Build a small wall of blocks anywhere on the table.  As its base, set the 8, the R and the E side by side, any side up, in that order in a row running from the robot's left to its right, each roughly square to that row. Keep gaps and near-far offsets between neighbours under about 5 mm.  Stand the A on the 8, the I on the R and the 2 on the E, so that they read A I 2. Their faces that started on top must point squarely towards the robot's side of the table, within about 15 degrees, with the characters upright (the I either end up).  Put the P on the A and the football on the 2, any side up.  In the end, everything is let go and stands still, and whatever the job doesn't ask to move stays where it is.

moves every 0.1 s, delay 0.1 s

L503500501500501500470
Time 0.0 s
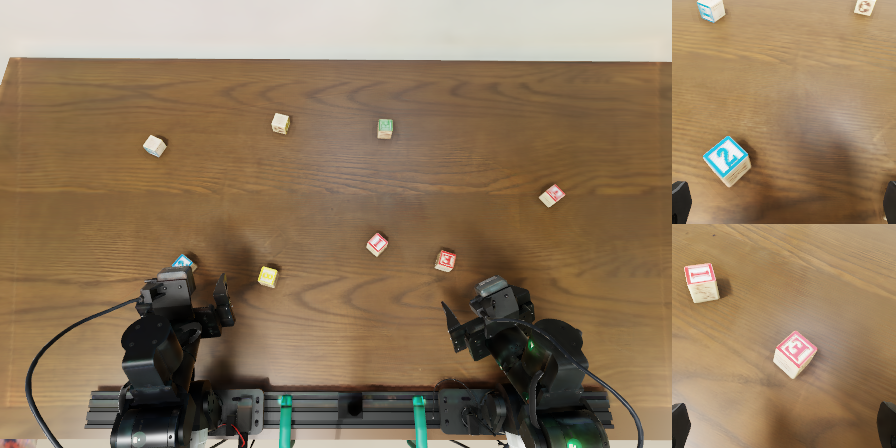C570 R556676286470556577589487544090 L442674291495552586600497508090

L506500502500502500470
L516501504500505500486
L523501506501507500500
L531501509501509500500
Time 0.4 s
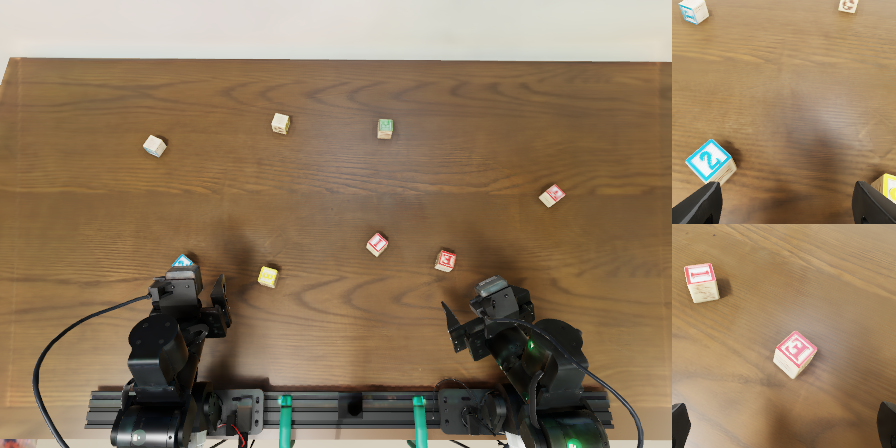C570 R556676286470556577589487544090 L448674292503551586600497498061

L535501511501509501500
L541503512500510501500
L543505512500510501500
L541506511500510502500
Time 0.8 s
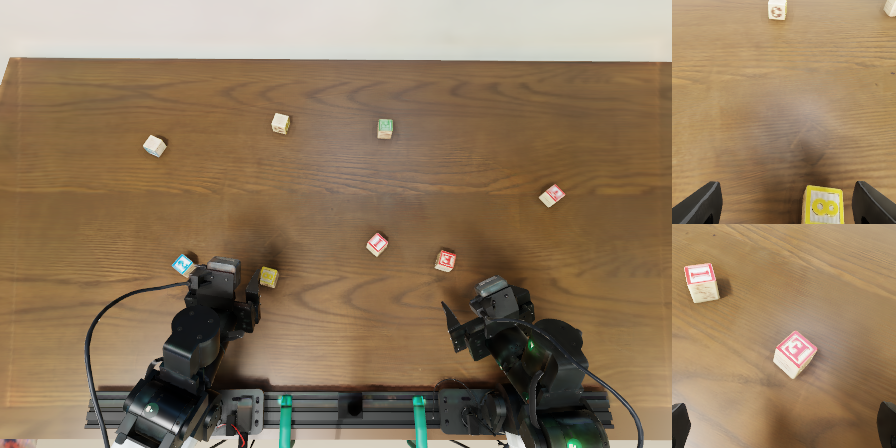C570 R556676286470556577589487544090 L465673296520549585598497479061

L540507510500510502500
L541507510500511502500
L543507511500512502500
L547504512500514501500
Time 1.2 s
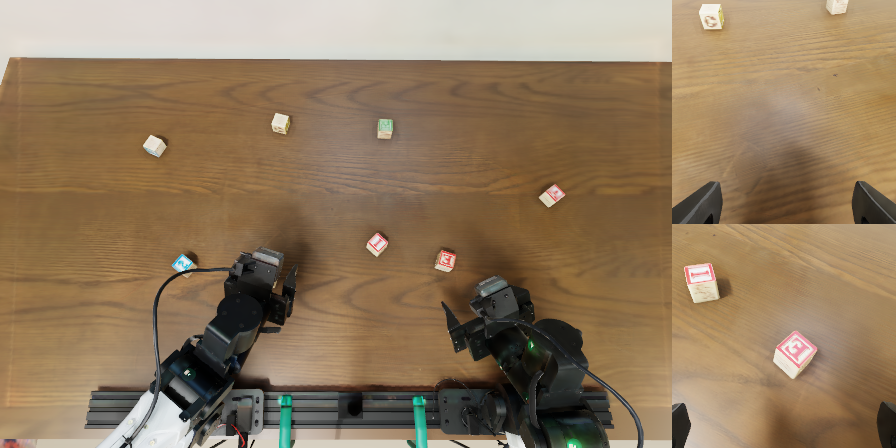C570 R556676286470556577589487544090 L480677300531549581594499465061

L553499514502517500500
L563493517504520499500
L570492518504523499500
L573497517504524499500
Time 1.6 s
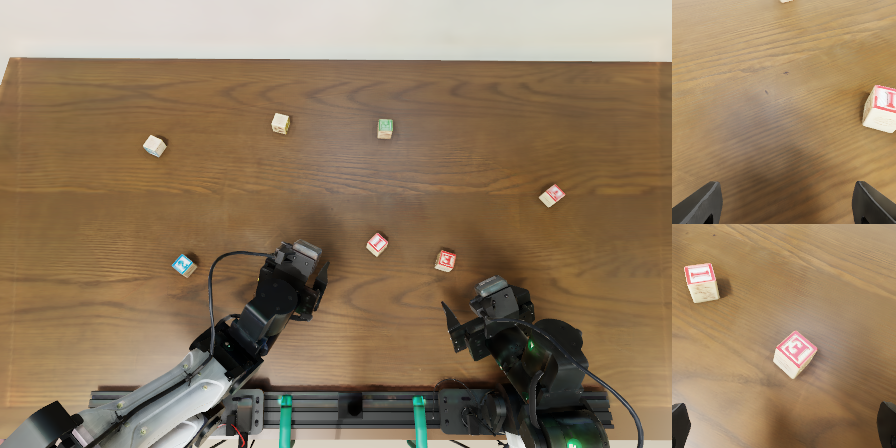C570 R556676286470556577589487544090 L496681304543551574586500450061

L573500516504525498500
L559506512503521498500
L545509508503516498500
L529507504503511498500
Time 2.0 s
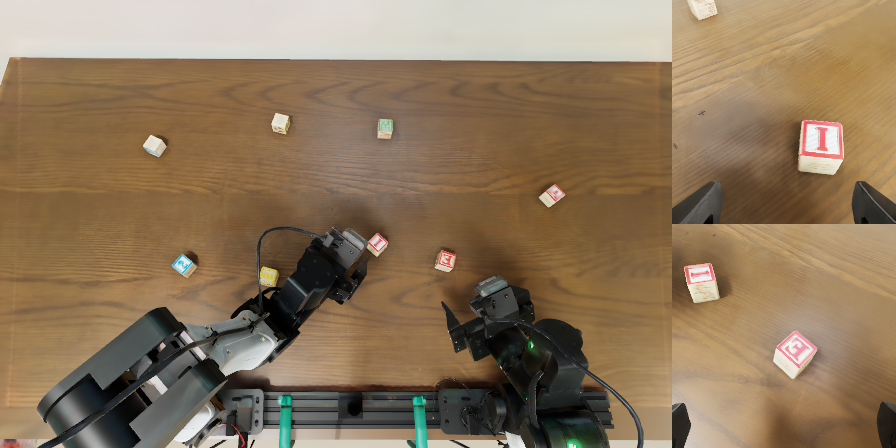C570 R556676286470556577589487544090 L513686308557551565575500434061

L520505502503507499500
L514498503503505498500
L513494504503504498500
L512491504503503498500
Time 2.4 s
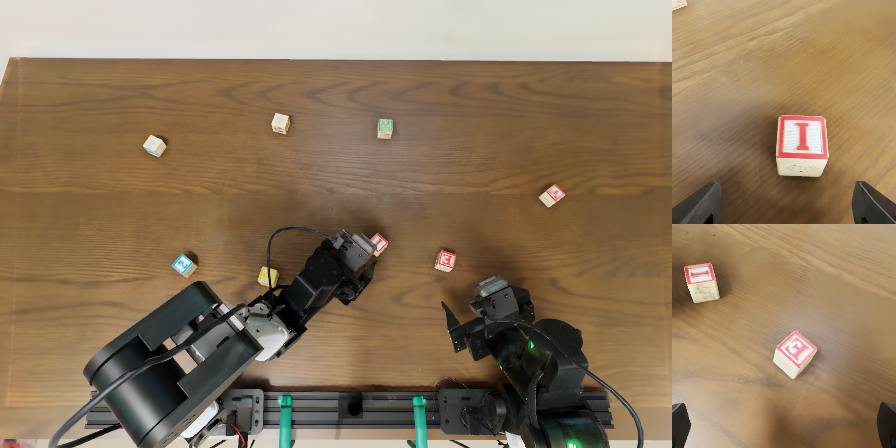C570 R556676286470556577589487544090 L515690308559551562572500431061

L511490505503502498500
L511490505503502497500
L511490505503502497500
L510492504503502498500
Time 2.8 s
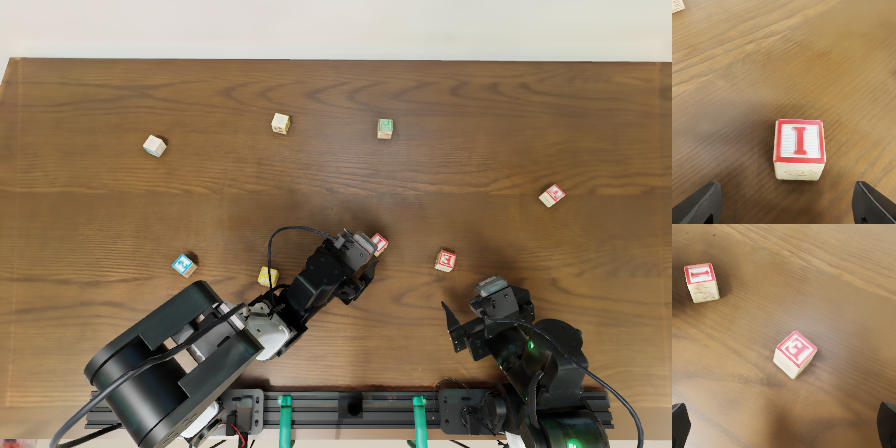C570 R556676286470556577589487544090 L516688308560550562572500430061

L506496502
L503498501
hold
hold
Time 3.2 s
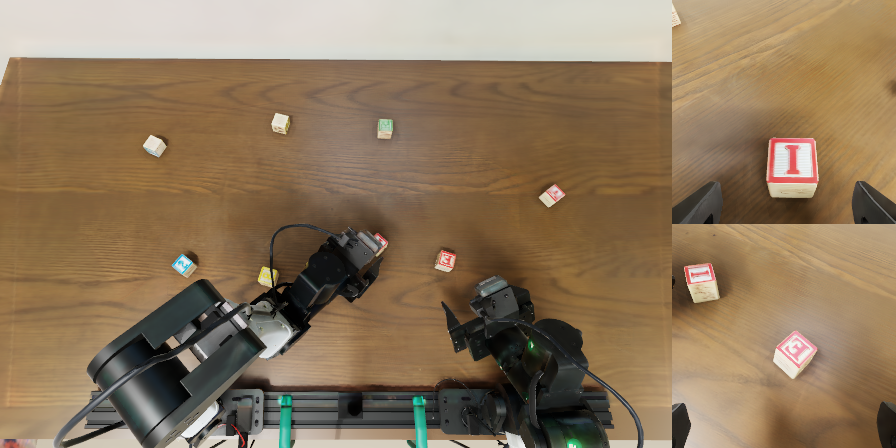C570 R556676286470556577589487544090 L517687309561548562571501429061

L506502505
L512503510
L515511512500500499500
L514516512
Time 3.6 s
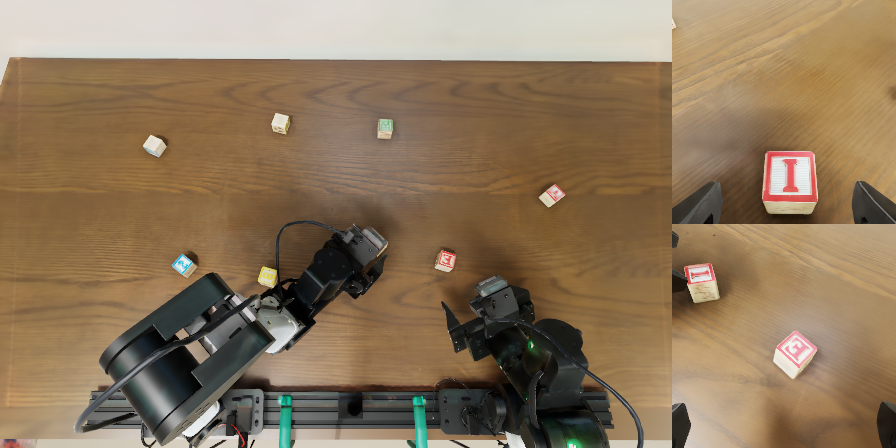C570 R556676286470556577589487544090 L521688312562547563571501429061

L508522507
L503522503
L501516501
L500512500
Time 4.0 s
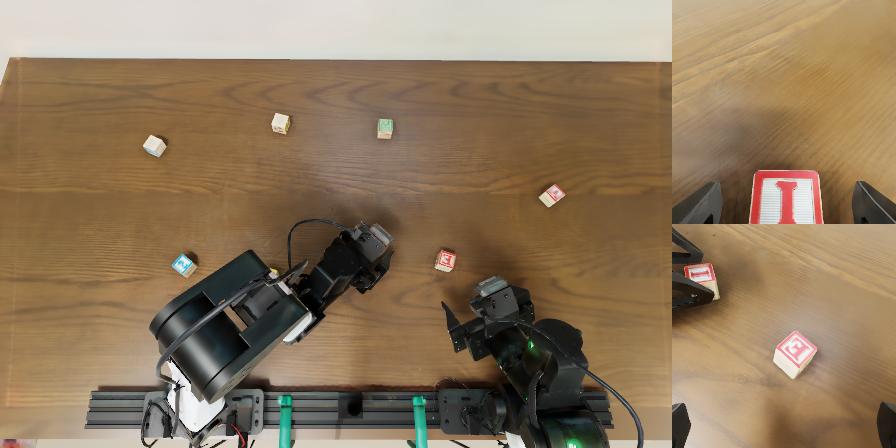C570 R556676286470556577589487544090 L523695314562547562570501429061

L499506500
L499503500
hold
hold
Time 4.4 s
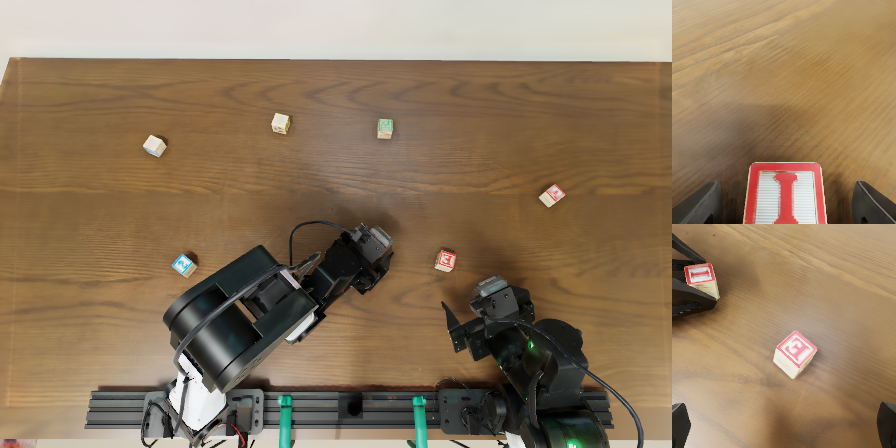C570 R556676286470556577589487544090 L523696314562547562570501429061

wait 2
L499501500500500500460
L499500500500500500460
L499501500500500500479
L499501500500500500489
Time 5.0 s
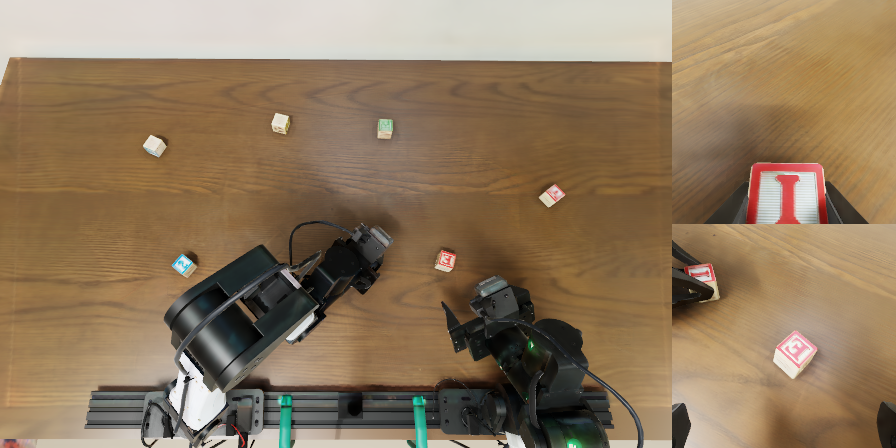C570 R556676286470556577589487544090 L524696314562547562570501429030

L499501500500500500489
L499501500499500500489
hold
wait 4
R499500503500500500471 L500488500501500499490
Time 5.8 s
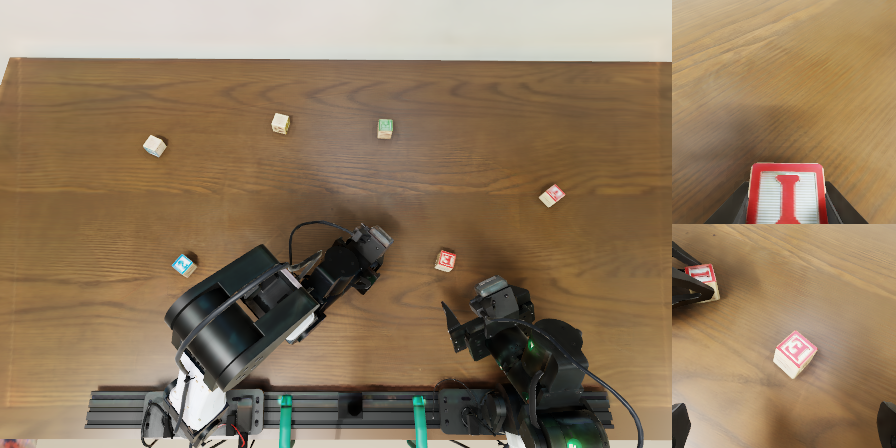C570 R556676286470556577589487544090 L524696314563547562570501429030

R498500506499501500471 L501476501502500498490
R496501513498502500487 L495468502499503501490
R495503518496504500500 L490461503498505503490
R495505522494506500500 L484460506497508505490
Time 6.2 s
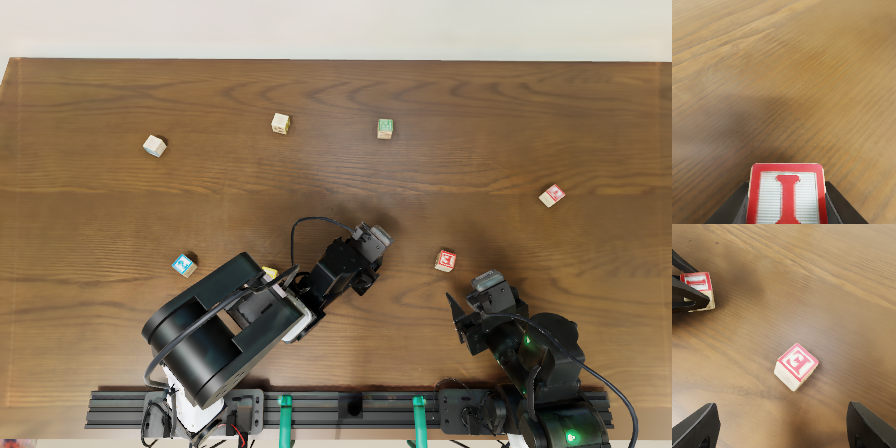C570 R554675290469556577588486546061 L521694312561555557569499428030

R496506524493508500500 L483461508497511507490
R496503527494509501500 L482466509497514509490
R496498530495509501500 L482468508497516510490
R493491535497509501500 L480470508497518512490
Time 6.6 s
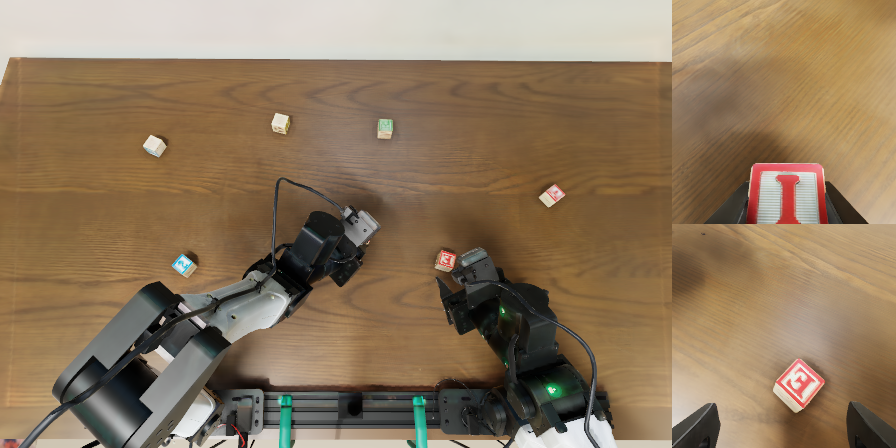C570 R552681297474564572590489543061 L511689313555572542563497423030

R490484541499509502500 L478472509498519514490
R488483547499510502500 L475478510497521516490
R487484550498510503500 L471485511496522519490
R484484557497511503500 L464489513496525523490
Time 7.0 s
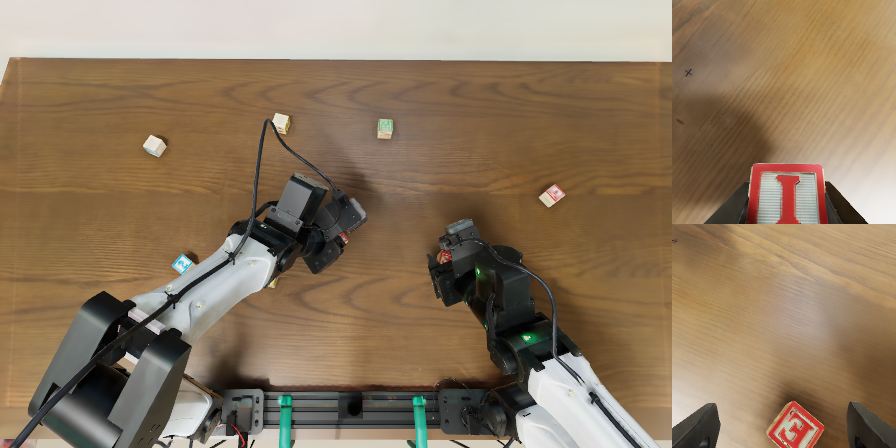C570 R548682309480570568592491537061 L500685312543588520551495414030

R482484562497511503500 L457494513495527527490
R479483570498512504500 L450495515497529532490
R478485573497513504500 L445496519499530535490
R477489574495513504500 L439500519501531539490
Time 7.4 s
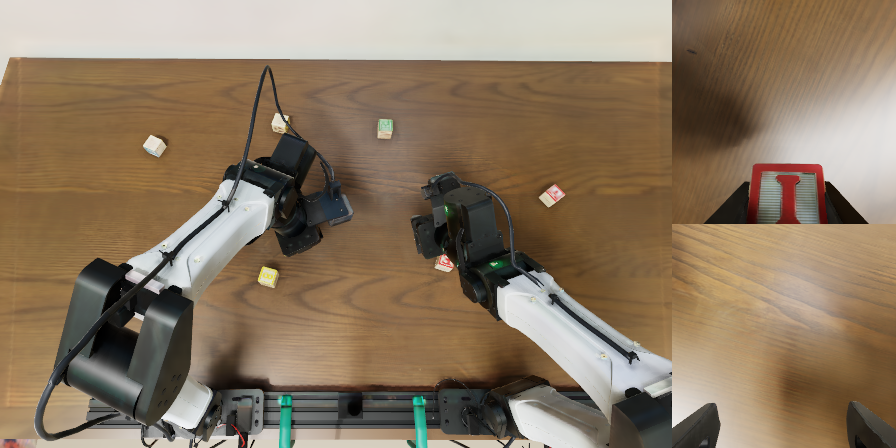C570 R543681329486577563596494528061 L486684312517599498530493405030

R475490575494513504500 L434503518501531542490
R476490573495513504500 L433506517502529543490
R476490571497512505500 L433506517503527542490
R477492566497512505500 L442509514503522537490
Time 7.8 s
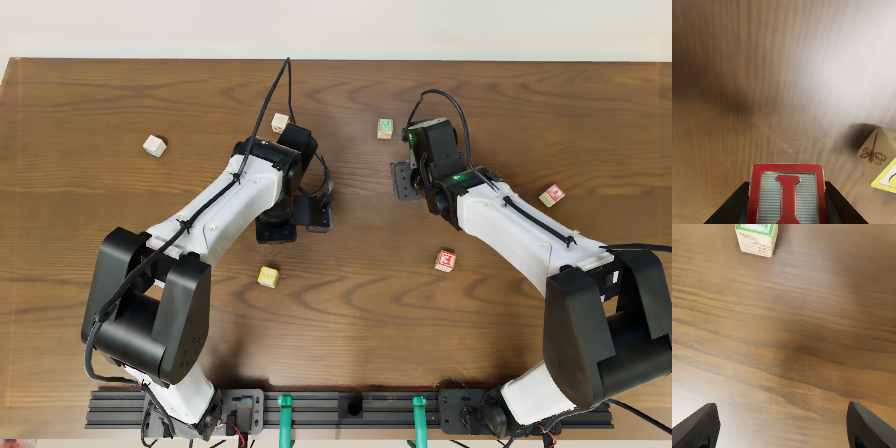C570 R536682351493584554598497518061 L469687316479598498504499400030

R478494562497511504500 L450512510503518532490
R480496557497510504500 L463518503500512523490
R482497553498509504500 L475519498498508515490
R485499544500508504500 L483512497498504509490
